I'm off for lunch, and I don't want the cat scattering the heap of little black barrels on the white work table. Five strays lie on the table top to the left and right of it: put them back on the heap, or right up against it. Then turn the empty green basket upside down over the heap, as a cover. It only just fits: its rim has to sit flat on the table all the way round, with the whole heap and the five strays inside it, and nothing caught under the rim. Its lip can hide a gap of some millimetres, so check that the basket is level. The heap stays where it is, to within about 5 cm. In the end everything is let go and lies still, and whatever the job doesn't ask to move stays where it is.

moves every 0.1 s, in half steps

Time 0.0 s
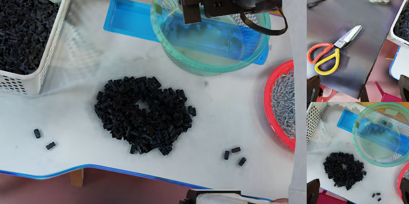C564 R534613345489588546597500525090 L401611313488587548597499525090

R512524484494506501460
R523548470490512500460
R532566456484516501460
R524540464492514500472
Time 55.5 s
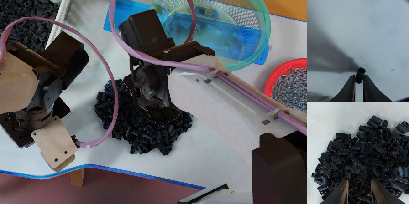C564 R524674334509595531568517429025 L469685322489599508427497431008

R568478459519478506500 L542440515503460484500
R564482460519474508500 L546446514501460484500
R557482461521470508500 L547456512501460486500
R555480461521466508500 L547466512499458485500
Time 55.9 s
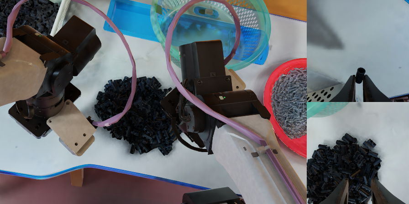C564 R538671327505590543571527435025 L475679324493599509440503420008

R550484459519464508500 L547474512497458487500
R546486457520460510500 L547480512495458487500
R540486457522456511500 L548480512497458487500
R533486460522452511500 L548480512497458487500
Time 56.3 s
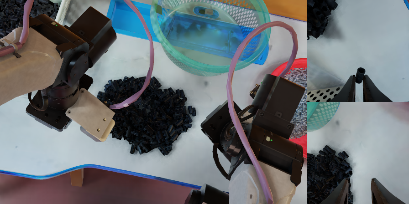C564 R553669318503586551571534438025 L482677326496600507456505410008

R524480466529444510500 L550480513497458487500
R522474474534440511500 L552482515497456485500
R528464483541442509500 L550482515499458485500
R541450490551444501500 L552484515499458485500
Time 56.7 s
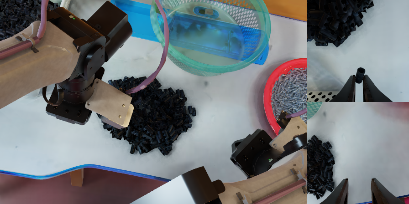C564 R562671309487583554574544449025 L489676328500600506473506404008

R551446490554448495500 L554484516499458485500
R553448489553454493500 L554484518499458485500
R559450484553460493500 L554484518497458485500
R559452480550466494500 L553486519497456485500
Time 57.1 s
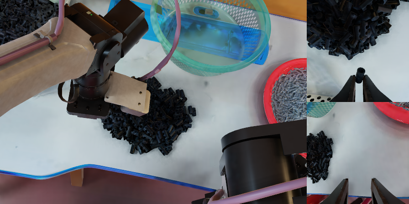C564 R572668304473573563579554472025 L496675330503600506492507401008

R560452478548470496500 L553486519499458485500
R534458493537480498500 L559488521499454485500
R509462506529488498500 L567488522497448483500
R491464514520496502500 L574488526498444481500
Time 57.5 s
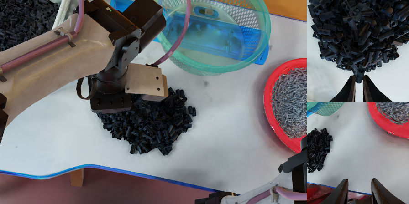C564 R579667300467566568583554488025 L504676333507600507513506401008

R493466515517502506500 L574490526498442481500
R497468514515504505500 L554490518499454485500
R499470514515506505500 L548494516499458485500
R501470515513508507500 L542498515499460485500
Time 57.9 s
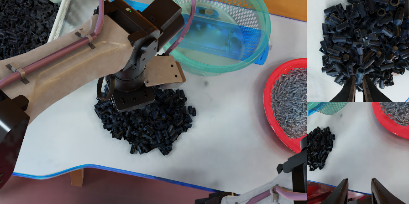C564 R578666300466565568584553490025 L512677335510599508534504406008

R501470515513508507500 L544498522501462486500
R501470515513508507500 L539496520501470486500
R503470515513508507500 L529498516503480488500
R503472515513508507500 L521500515504488491500
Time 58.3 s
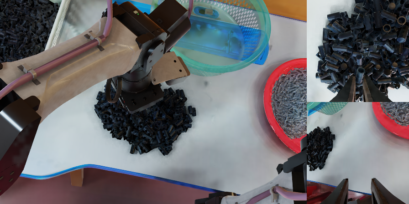C564 R578666300466565568584553490025 L514678336511599508545502411008

R503472513513508507500 L519504514504492491500
R503472515513508507500 L517510514504496493500
R503472515513508507500 L514516509503496495500
R503470513513508507500 L511520506503498495500
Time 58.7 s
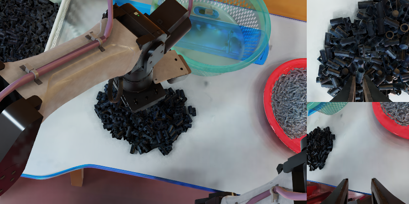C564 R578666300466565568584553490025 L515680337512599509547502412008

R503472515513508507500 L511516506
R503472515513508507500 L512508509503498495500
R503472513513508507500 L514500511503498495500
R503472515513508507500 L512498511503498495500
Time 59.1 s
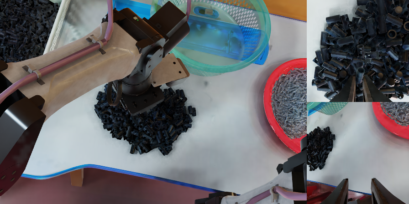C564 R578666300466565568584553490025 L515682336512599509547502412008

R503472515513508507500 L512498509503498495500
R503472515513508507500 L512496509503498495500
R503472513513508507500 L512496509503498495500
R503472513513508507500 L512496509503498495500
R501474513511508506500 L512496509503498495500
R499478512511508506500 L512496509503498495500
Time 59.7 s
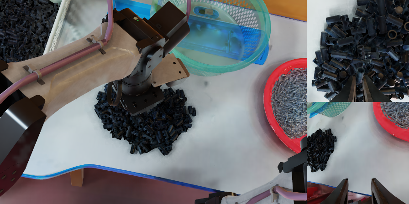C564 R578665300466564569584554491025 L515682336512599509547502412008

R502480511509506506500 L512496509503498495500
R502480511509506506500 L512496509503498495500
R500480510509506506500 L510496508
R502480509509506506500 L509498506
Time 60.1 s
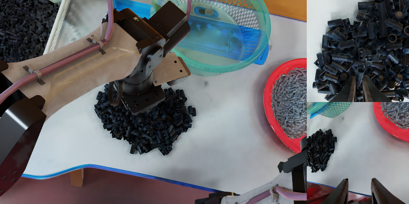C564 R578665301466564569583554491025 L516682337514599510547502412008

R502480509509506504500 L505498505
R502480509509506504500 L503498503
R502482511509506504500 L503498503
R502482511509506504500
R502482511509506504500
R502482509509506504500
R502482509509506506500 L502496502
R502482509509506506500 L502496502
R500482510509506506500 L502496502
R502482511509506506500 L502496502
R502482511509506506500 L502496502
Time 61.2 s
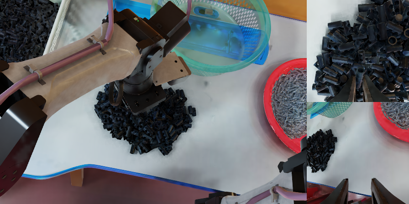C564 R578665301466564569584554491025 L516682337514599510548502412008

R502482509509506506500 L502496502500500500538
R502482509509506506500 L502496502500500500538
R502482509509506506500 L502496502500500500521
R502482509509506506500 L498500498
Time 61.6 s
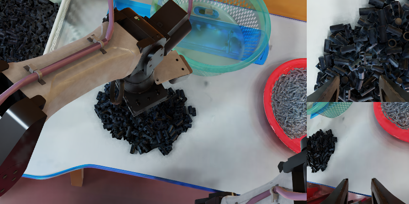C564 R578665301466563570583554491025 L517681338515598510548502412045

R502482509509506506500
R500484508507506504500 L497502497
R500486508505504503500 L497466497
R501488506505504503500 L497432497
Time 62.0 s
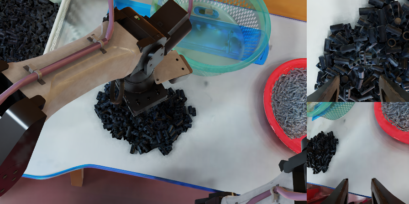C564 R578664301466562570583555491025 L517680338514598510548502412045

R501488506505504503500 L500426500497484495500
R501488506505506503500 L498438500494468489500
R501488506505504503500 L491458494488456487500
R501488506505504503500 L493456496489448483500
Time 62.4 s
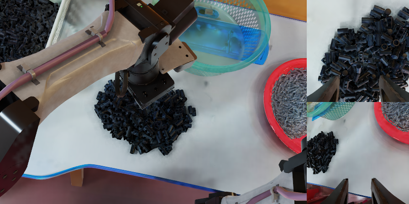C564 R578664301466562570583555491025 L519675338517598509559497419045

R501488506505504503500 L498450502490446479500
R501488506505504503500 L498444508492444478500
R501488506505504503500 L499442514495442476500
R501490504503504503500 L498442518495440474500
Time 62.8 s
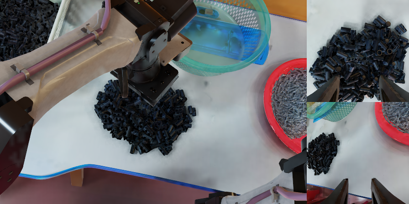C564 R578664302466561572582556491025 L520672338522597509577488437045

R500492502 L500446520495440474500
R500496502 L501446523495440474500
L503446525495440474500
L501446525495440474500
